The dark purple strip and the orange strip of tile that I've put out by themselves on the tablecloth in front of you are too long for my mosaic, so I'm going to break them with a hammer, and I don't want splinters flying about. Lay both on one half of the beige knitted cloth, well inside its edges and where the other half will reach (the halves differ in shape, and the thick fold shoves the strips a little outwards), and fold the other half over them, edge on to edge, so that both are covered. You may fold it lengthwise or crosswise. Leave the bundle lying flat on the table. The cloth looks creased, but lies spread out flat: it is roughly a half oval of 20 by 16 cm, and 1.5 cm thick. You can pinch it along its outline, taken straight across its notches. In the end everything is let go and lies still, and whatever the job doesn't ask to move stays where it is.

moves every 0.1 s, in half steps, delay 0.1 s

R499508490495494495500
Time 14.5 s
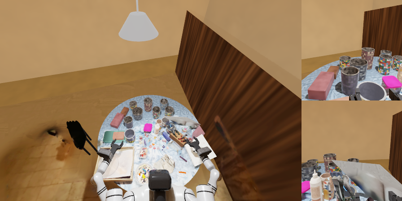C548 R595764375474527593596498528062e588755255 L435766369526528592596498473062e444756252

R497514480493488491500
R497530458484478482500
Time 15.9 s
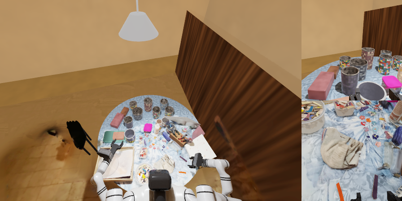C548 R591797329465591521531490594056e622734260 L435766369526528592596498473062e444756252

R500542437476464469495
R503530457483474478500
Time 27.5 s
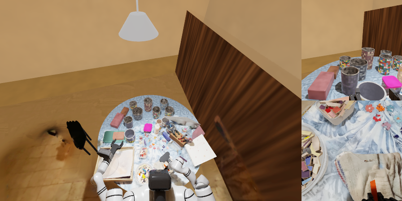C548 R537810325487598516580501561012e586753285 L435766369526528592596498473062e444756252

R480496503500510500490e496488531
R495496505
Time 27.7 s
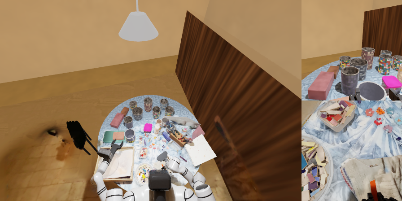C548 R534809325487598517582501557012e584753288 L435766369526528592596498473062e444756252

hold
hold
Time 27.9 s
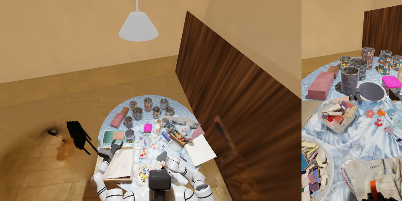C548 R534809325488598517582501557012e584752288 L435766369526528592596498473062e444756252

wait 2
R494506503
R489514505
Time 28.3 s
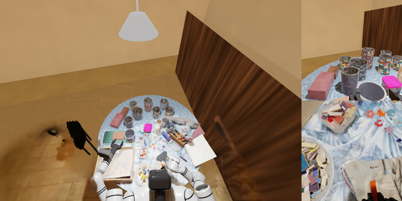C548 R534810326488598517582500557012e584752288 L435766369526528592596498473062e444756252

R473528510e499490522
R461540513e496488529
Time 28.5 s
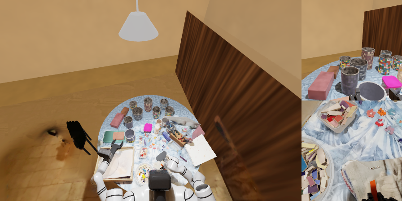C548 R531812326488598517583501556012e583752290 L435766369526528592596498473062e444756252

R464542517
R468540514
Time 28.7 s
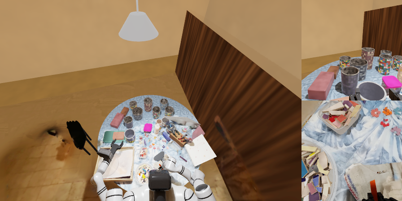C548 R528817328488598517582500557012e583751292 L435766369526528592596498473062e444756252

R475530507e497490521
R486522502e508484527
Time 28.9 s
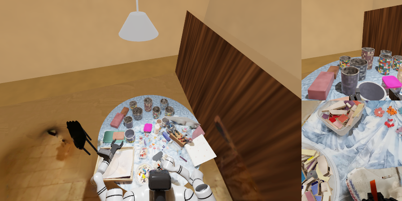C548 R525821328488598516583501556012e582750293 L435766369526528592596498473062e444756252

R499514506
R501508504
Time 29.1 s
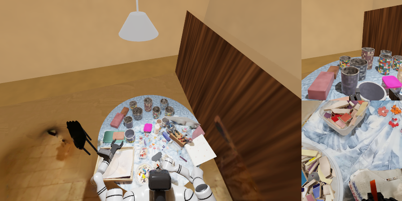C548 R525822329488598517582501557012e583749295 L435766369526528592596498473062e444756252

R498502500500500500514
R498500500500500500508e504490516
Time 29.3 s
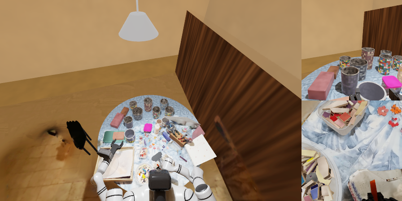C548 R525823329488598517582501557013e583749296 L435766369526528592596498473062e444756252

R498500500500500500505e504490514
hold
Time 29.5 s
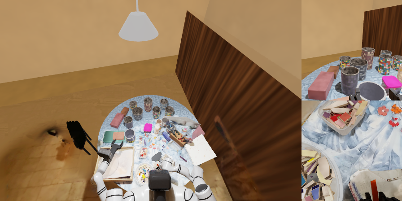C548 R525823329488598517582501557020e583748296 L435766369526528592596498473062e444756252

hold
hold
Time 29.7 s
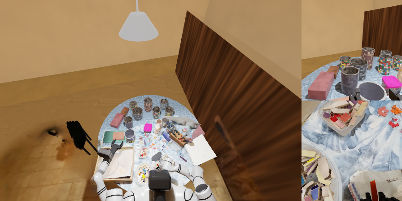C548 R525823329488598517582501557020e583748297 L435766369526528592596498473062e444756252

hold
hold
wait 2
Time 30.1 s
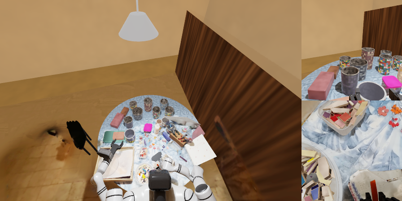C548 R525823329488598517582501557020e583748297 L435766369526528592596498473062e444756252

R500492500
R500482500
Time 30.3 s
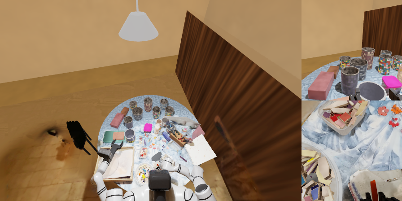C548 R525822329488598517582501557020e583748297 L435766369526528592596498473062e444756252

R513468504500498500500
R527458507e530472528
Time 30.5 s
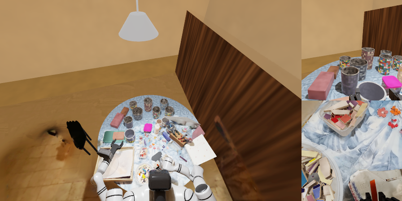C548 R525819329487598516582501557020e585747298 L435766369526528592596498473062e444756252

R560466512502494498500e559466521
R587478519501488496500
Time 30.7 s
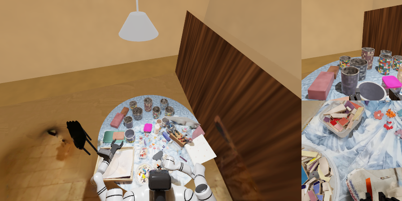C548 R530815330487598516580501560020e590744300 L435766369526528592596498473062e444756252

R606488523499490496505
R608488523498490498505
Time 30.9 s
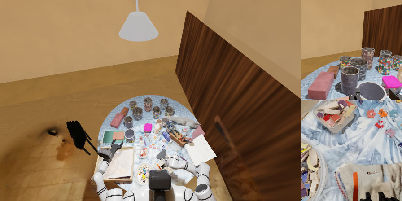C548 R540814332487598516577500563021e598740299 L435766369526528592596498473062e444756252

R611490520498490498506
R611490520500490498500
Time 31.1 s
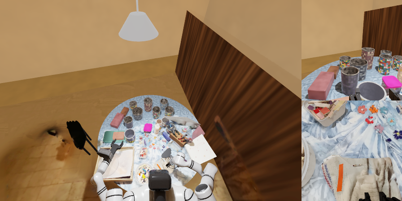C548 R551812334487598514574500567025e607736297 L435766369526528592596498473062e444756252

R611490520500490498500e567464457
R611490520498490498500e557464458
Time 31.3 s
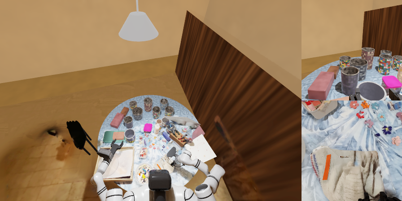C548 R562811337487598514570500571026e614732293 L435766369526528592596498473062e444756252

R609492516498492498505
R607490519500492500505
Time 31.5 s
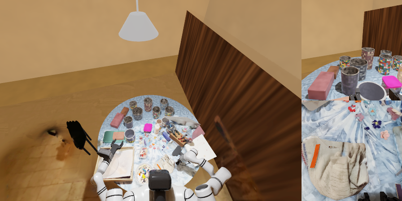C548 R573810339486598512567500574028e620728289 L435766369526528592596498473062e444756252

R603490519500492500505
R601490517498492498500
